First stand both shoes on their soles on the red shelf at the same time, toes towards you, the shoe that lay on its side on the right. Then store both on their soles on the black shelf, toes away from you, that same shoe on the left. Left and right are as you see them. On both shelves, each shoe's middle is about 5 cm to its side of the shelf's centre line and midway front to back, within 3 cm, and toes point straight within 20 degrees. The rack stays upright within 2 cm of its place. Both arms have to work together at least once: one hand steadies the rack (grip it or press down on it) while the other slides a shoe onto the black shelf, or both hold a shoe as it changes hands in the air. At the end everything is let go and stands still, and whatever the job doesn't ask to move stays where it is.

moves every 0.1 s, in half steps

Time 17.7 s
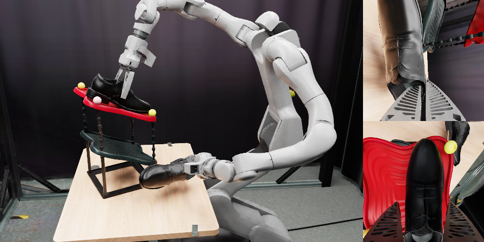C520 R431603600462590477547498412116e508526682 L503674590453530583496405532008e615610510

hold
hold
R504502498
L520486518493506507493
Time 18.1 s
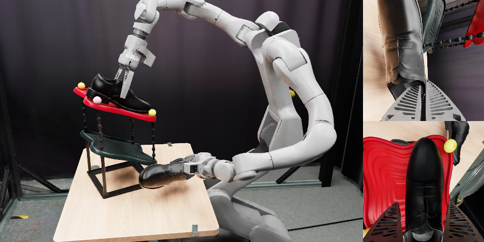C520 R431603600462590477546497411116e508526682 L503674591453530583498406533008e615610510

L541472534487512515493
L550468541484514517493
R515478509 L552470543484516517493
R530454519 L550470545484516519493
